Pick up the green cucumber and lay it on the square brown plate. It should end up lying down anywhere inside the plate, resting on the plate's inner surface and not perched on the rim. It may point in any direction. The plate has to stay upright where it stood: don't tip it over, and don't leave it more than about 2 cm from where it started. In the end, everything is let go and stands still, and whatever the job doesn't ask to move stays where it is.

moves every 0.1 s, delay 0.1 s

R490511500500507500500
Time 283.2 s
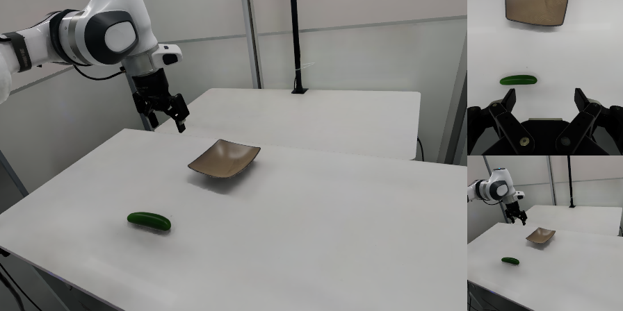C532 R442589429500599511587505450089e383534317

R480522500499513501500
R480522500499512500500
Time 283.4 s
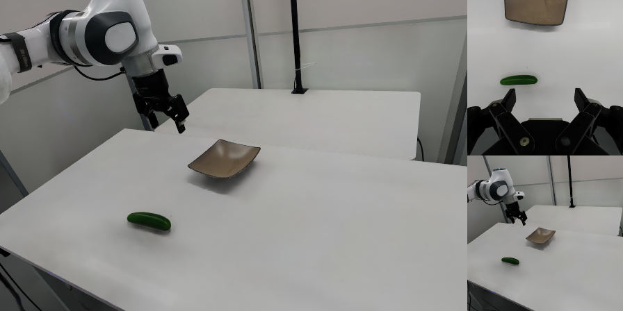C532 R441590429500599510585506448089e383534317

R476525499499516500500
R475526497500520499500
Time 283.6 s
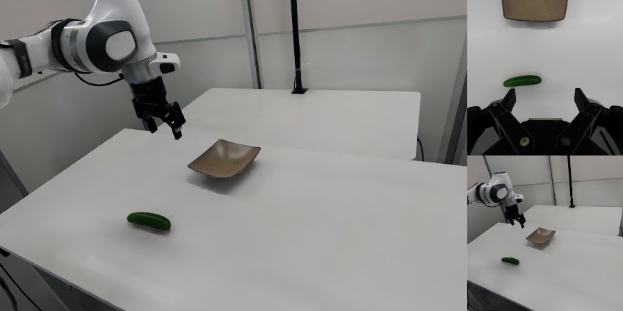C532 R437594430499600509581506442089e382534317

R474528495500524499500
R473530494499526499500
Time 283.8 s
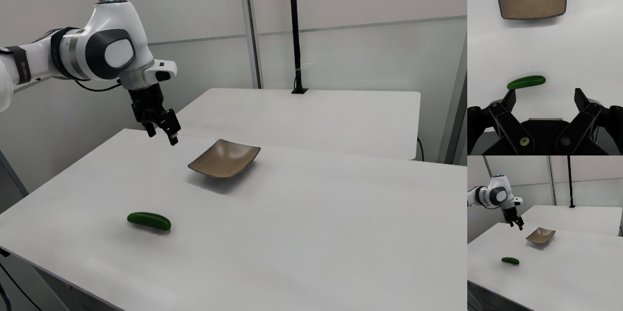C532 R434598430499600509575506434089e381534316

R474529493499527499500
R476528494499527499500
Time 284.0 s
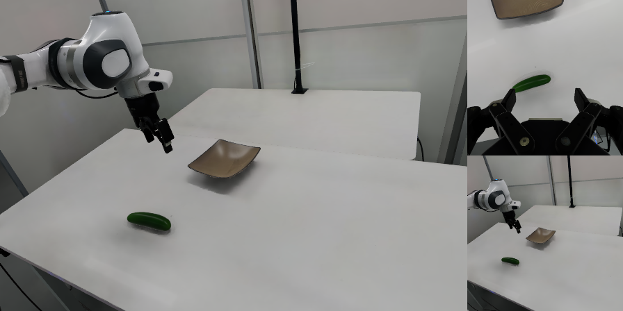C532 R431602430499600508569506428089e380534315

R477527494499527499500
R478527494499527499500
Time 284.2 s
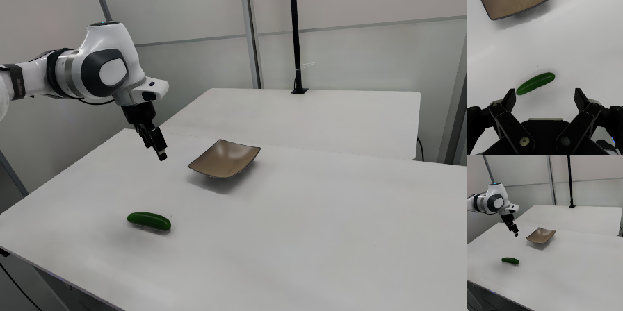C532 R426607430500600506555506417089e379533315

R479527494499527499500
R480527495499527499500
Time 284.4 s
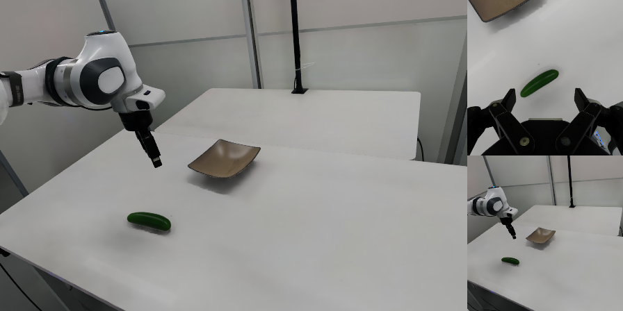C532 R423612430500600505544505410089e379533315

R481527495499527498500
R481527495499527498500
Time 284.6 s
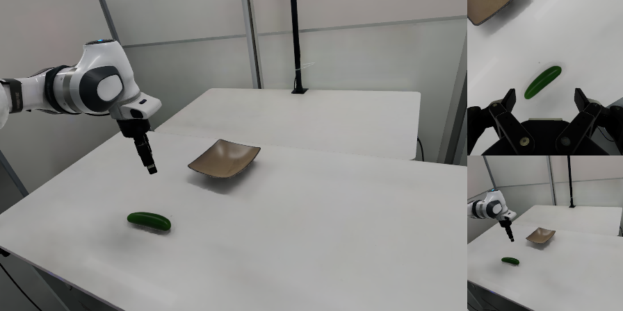C532 R419616430500600504531504405089e378533315

R481528496500527499500
R481529496500527499500
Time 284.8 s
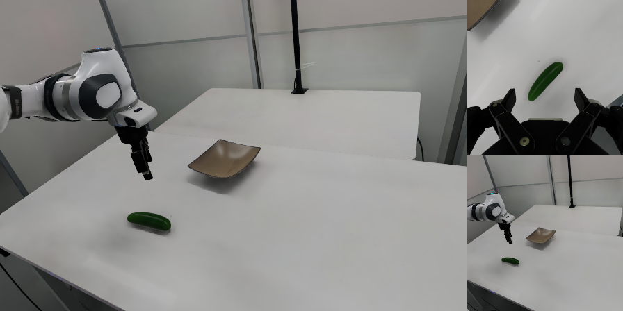C532 R416621430500600503518503402089e378533315

R482531496499528499500
R482532497499528499500
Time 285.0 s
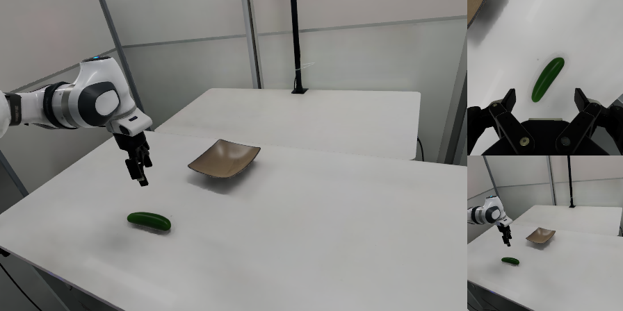C532 R414625429500600502505502400089e377533315

R482535498499527499500
R482539500499527500500
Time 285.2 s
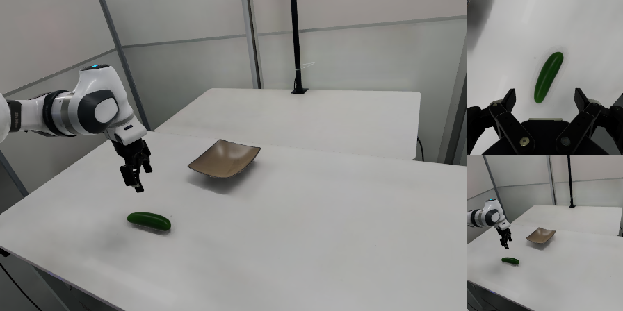C532 R411630429500600501491501400089e377533316

R482543500499525500500
R484544500499523500500
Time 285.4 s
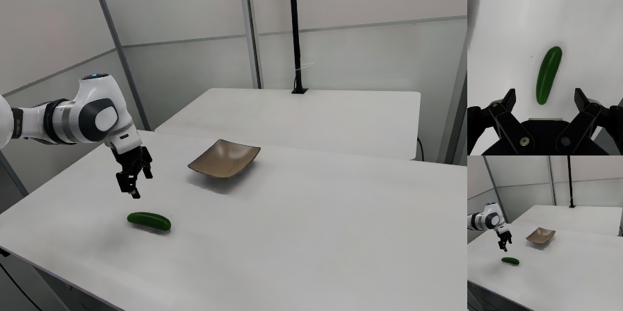C532 R408635429500600501478501403089e377534317

R487538501499519500500
R490533501500512499500
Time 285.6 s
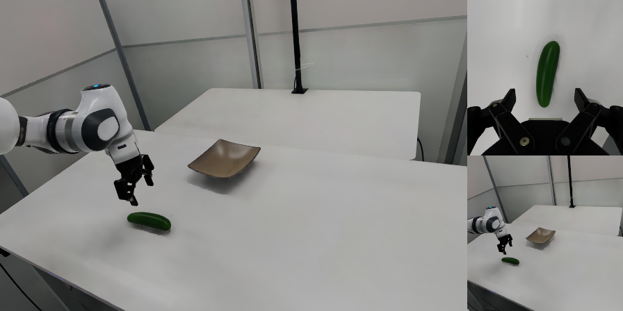C532 R405642429499600500467499406089e378534319

R494528501500507499500
R496524501501503498500
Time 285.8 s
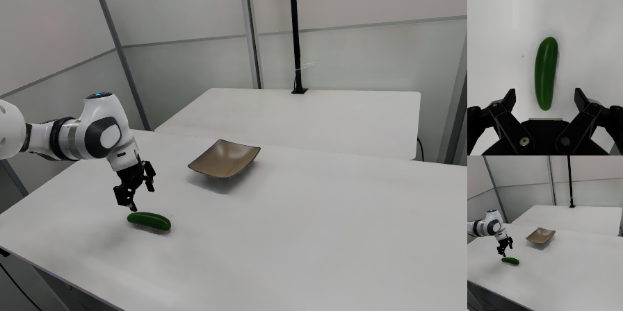C532 R404647429498600499461499408089e379535321

R497520501
R498517501
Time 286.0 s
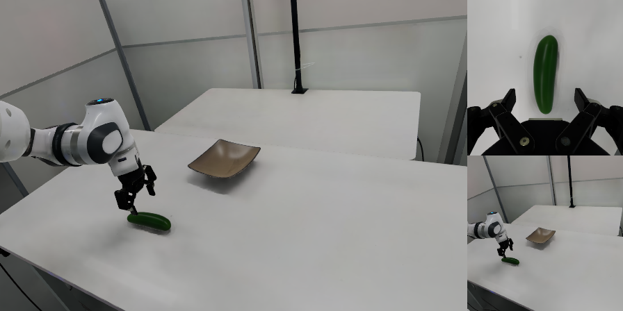C532 R403650429499600499460499408089e379535322

R498514500
R498512500
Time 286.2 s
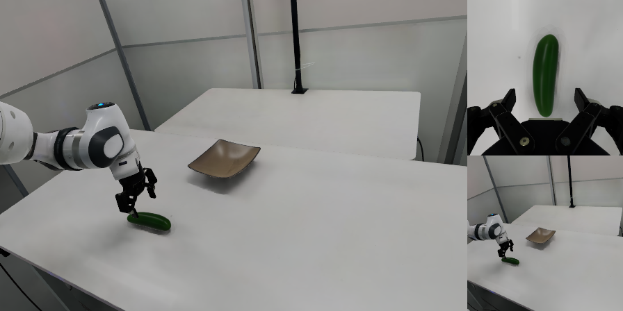C532 R403653429499600500460499408089e379535323

R498511500
R498510501
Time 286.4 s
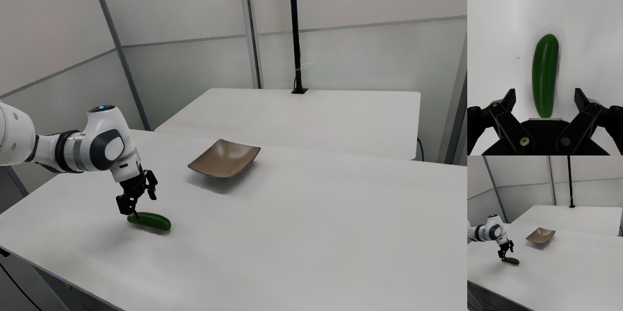C532 R403655429499600500460499408089e380535323

R498510501
R498508501
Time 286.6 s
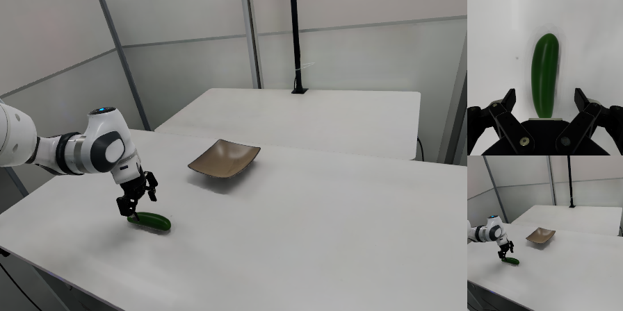C532 R402656428499600500460499408089e380535324

R499505501
R499503501
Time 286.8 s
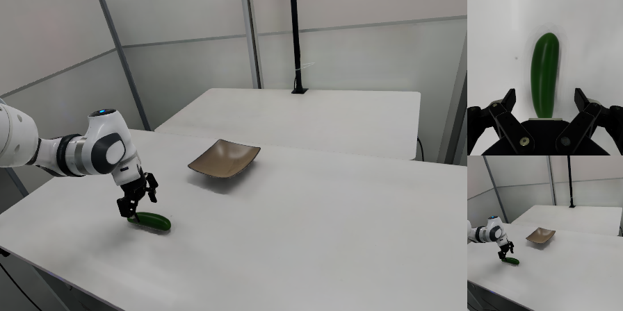C532 R402657429499600500460499408089e380536324

hold
hold
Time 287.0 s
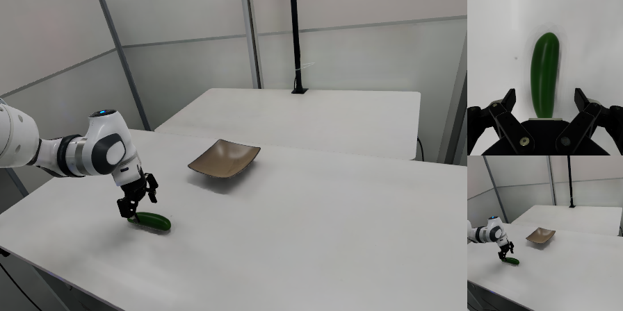C532 R402657429499600500460499408089e380536325

hold
hold
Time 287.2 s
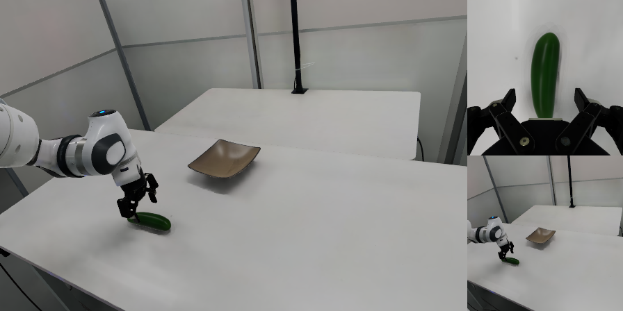C532 R402657429499600500460500408089e380536325

hold
hold
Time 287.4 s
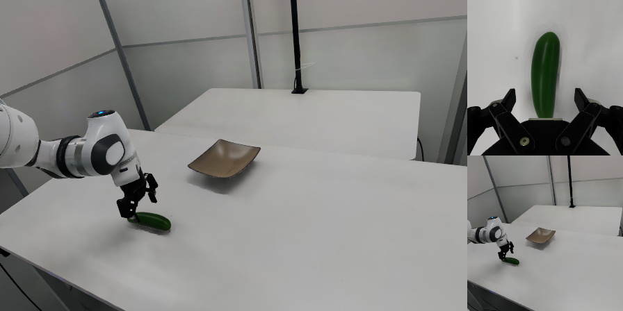C532 R402658429500600500460500408089e380536325

hold
hold
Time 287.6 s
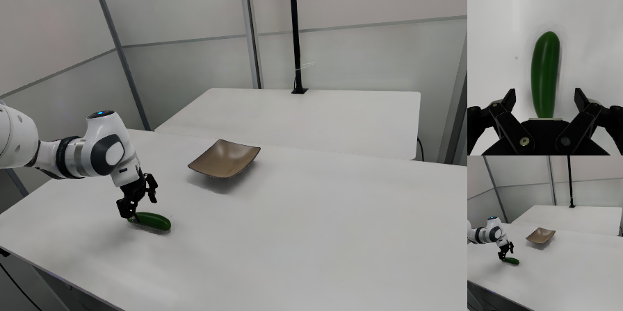C532 R402658429500600500460500409089e380536325

hold
R501506499
R501512499
R501516499
R502517500
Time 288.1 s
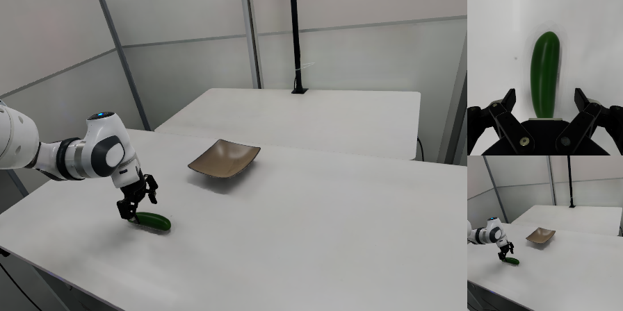C532 R402659429500600500460501409089e380536325

R502515500
R502513501
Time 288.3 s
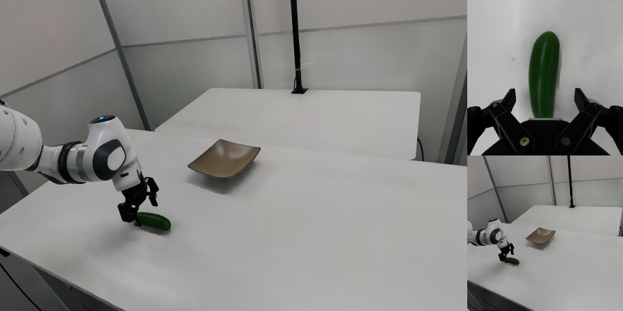C532 R402662428500600500460501408089e381536326

R503512501
R503511501
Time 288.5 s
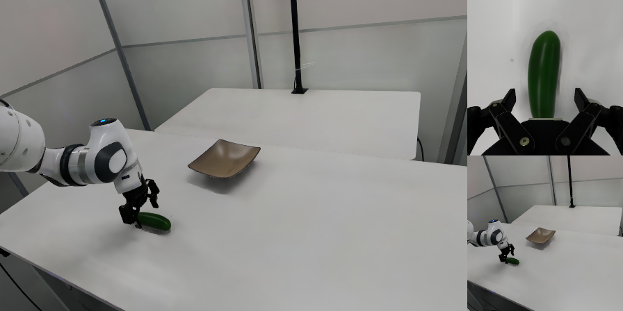C532 R402663428500600500460500408089e381536327

R503511500
R503508500
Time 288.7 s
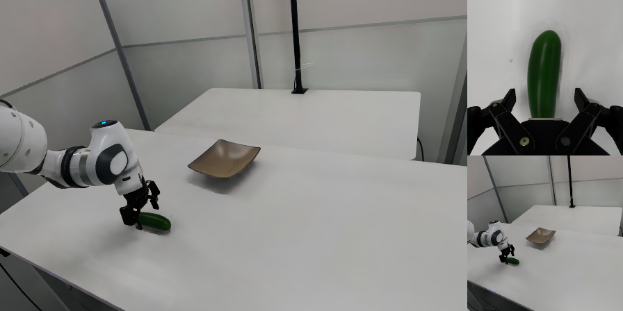C532 R402665429500600500460500408089e381537328

R503505500
R504502500
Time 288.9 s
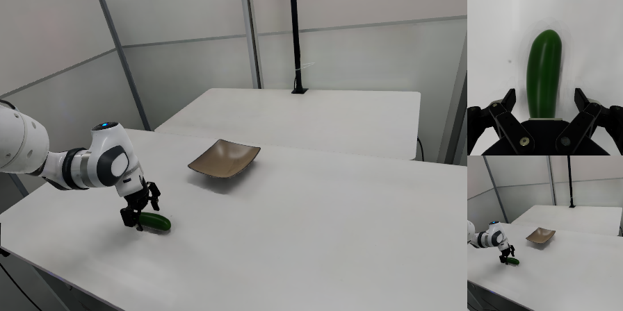C532 R402666428500600500460500408089e382537329

R504501500
R504501500
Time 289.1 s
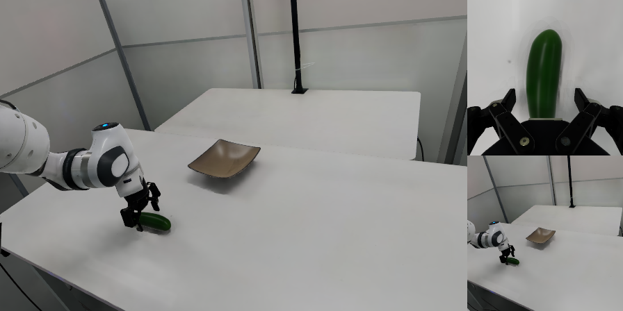C532 R402666428500600500460500408089e382537329

R503501500
R502501500
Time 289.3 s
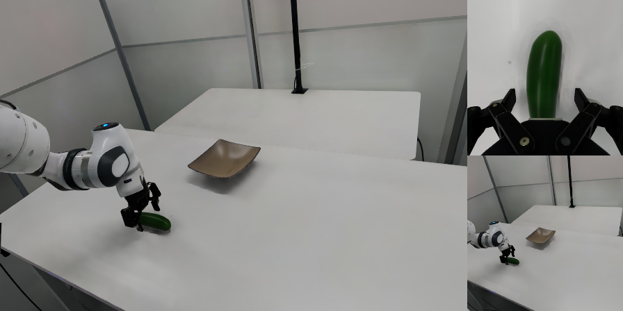C532 R402666428500600500460500409089e382537329

R501500501
hold
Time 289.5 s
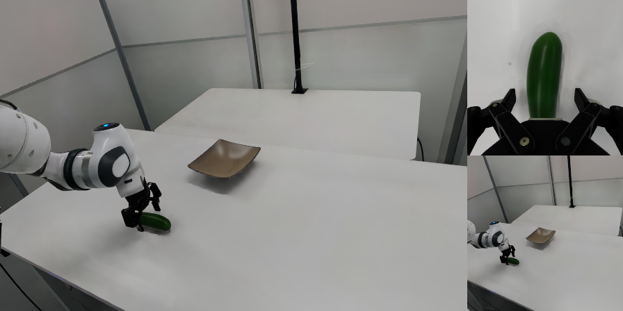C532 R402667428500600500459500409089e382537329

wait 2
R500499501500500500460
R500499501500500500460
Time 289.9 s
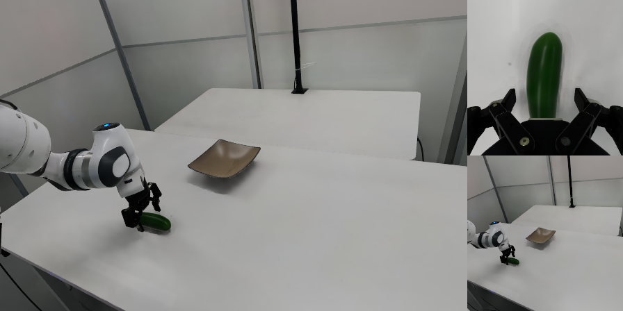C532 R402667428500600500459500409089e382537329

R501499501500500500460
R500499501500500500460
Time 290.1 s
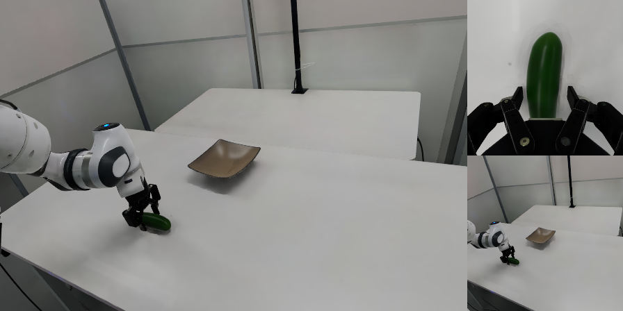C532 R402667428500600500459500409063e382537329

R500499501500500500460
R500500501500500500460
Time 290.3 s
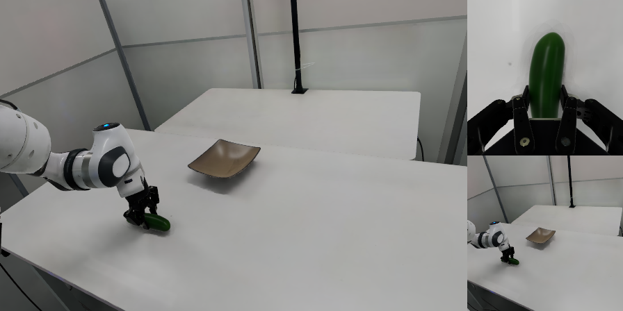C532 R402667428500600500459500409046e382537329

R500500500499500501460
R500500500499500501460
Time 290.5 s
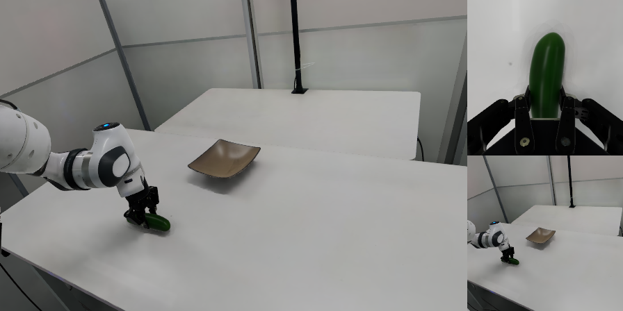C532 R402666428500600500459500409043e382537329

R500500500499500501460
hold
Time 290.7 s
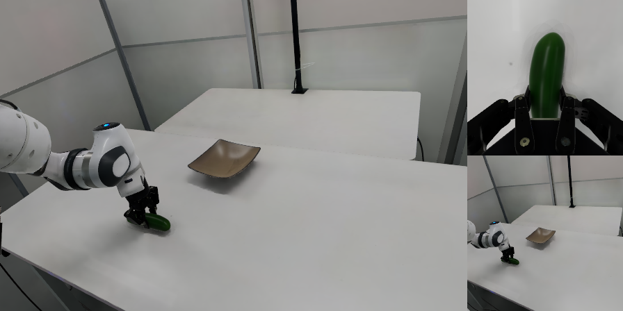C532 R402666429500600500459501409043e382537329

hold
hold
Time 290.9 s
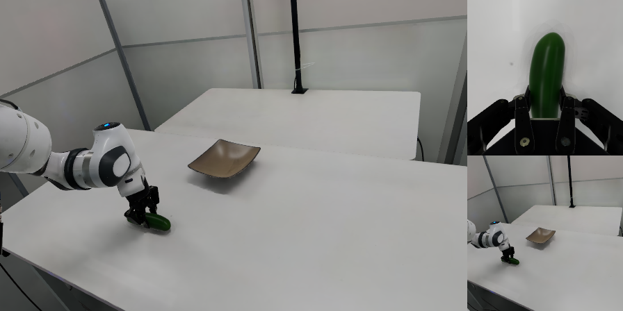C532 R403667429500600500459501409043e382537329

hold
R500489499
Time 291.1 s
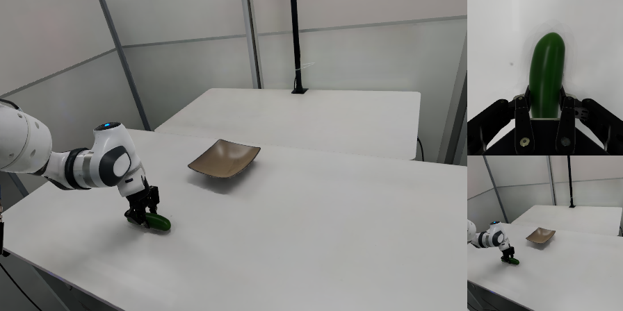C532 R403667429500600500459500409043e382537329

R500479500
R502463503
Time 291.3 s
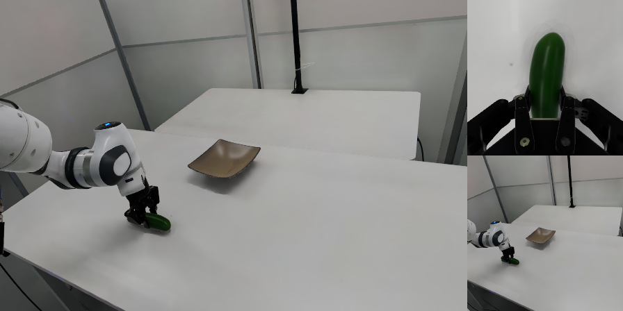C532 R403666429500600499459499409043e382537329

R504449504
R507439506
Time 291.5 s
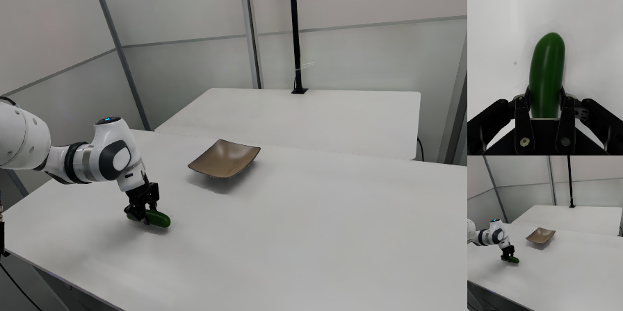C532 R404662430500600498459499409043e382537328

R509435507
R506452504
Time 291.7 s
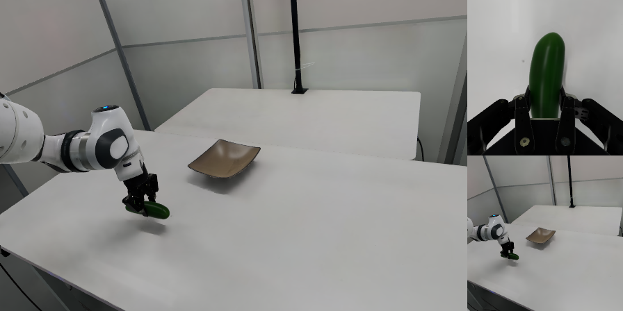C532 R405653431500600498459499409043e381536326

R502472502
R498489499
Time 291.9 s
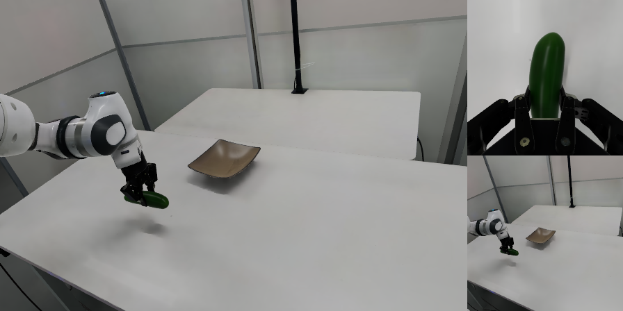C532 R407646432501600499459499409043e380535324

R496498498
R496499498
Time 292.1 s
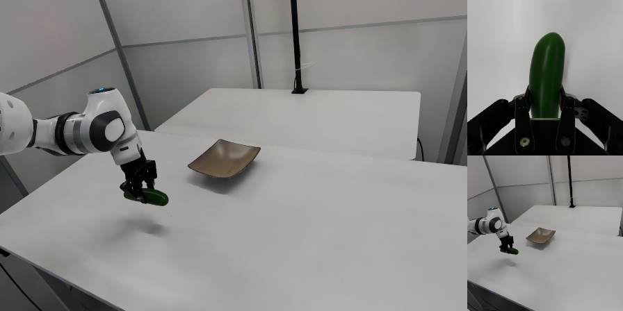C532 R407644433501600499459499409043e380535323

R496499498
R497499498
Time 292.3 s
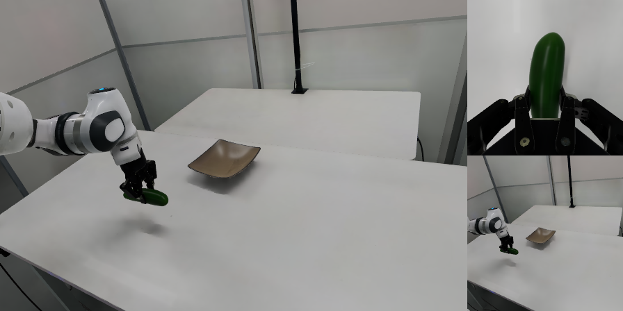C532 R407644433500600499459499409043e380535323

R498499498
R499499498
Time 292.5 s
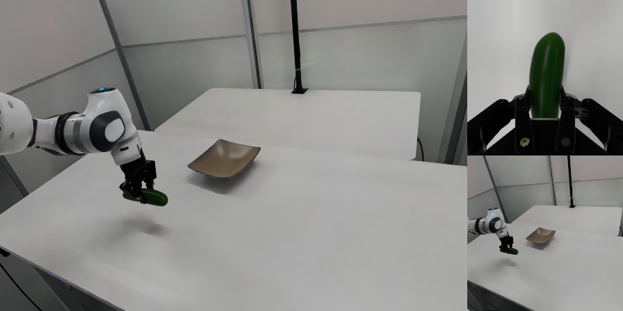C532 R406644433500600499459499409043e380535323

R499499498
R500499498
